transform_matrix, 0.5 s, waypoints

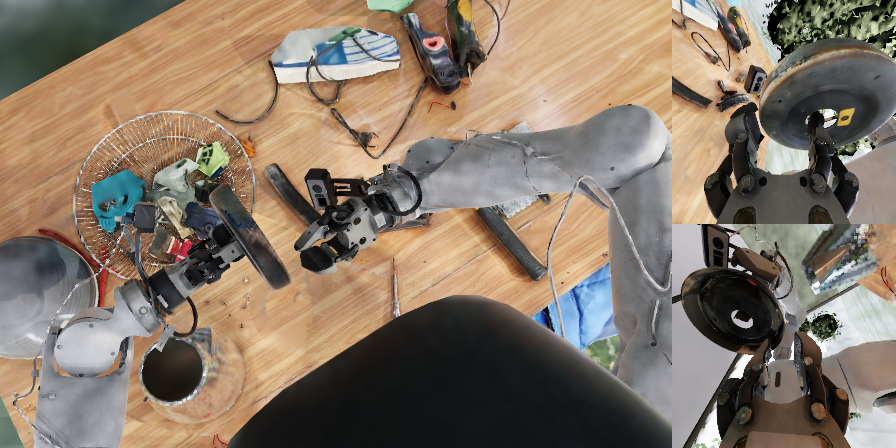R 366 -76 250, 1 99 11, -58 10 -81, 31. L 430 -13 274, 6 -100 -3, -42 -5 90, 65. Camera 177 -7 1089, 23 -15 -96, -55 -84 0
right matrix: 0.813 -0.582 0.010 0.366 0.057 0.097 0.994 -0.076 -0.579 -0.808 0.112 0.250; gripper: 0.031
left matrix: 0.904 -0.424 0.061 0.430 0.043 -0.052 -0.998 -0.013 0.426 0.904 -0.029 0.274; gripper: 0.065

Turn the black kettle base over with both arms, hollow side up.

right matrix: 0.815 -0.579 0.014 0.368 0.057 0.103 0.993 -0.077 -0.576 -0.809 0.117 0.251; gripper: 0.030
left matrix: 0.905 -0.419 0.071 0.433 0.064 -0.029 -0.998 -0.014 0.420 0.908 0.000 0.278; gripper: 0.024
